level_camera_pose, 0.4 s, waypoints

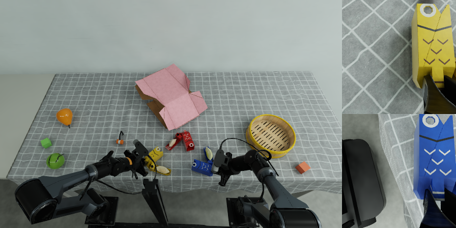R 170 878 300, -51 84 19, 36 1 93, 12. L -145 889 345, 39 85 35, 68 0 -74, 12. Camera 939, -2 82 57, 100 2 0
R542720325449584519536501593012 L464722336539585535568500426012

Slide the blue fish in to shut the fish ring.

R533719321447583515527500596000 L466721336537586536570500429000
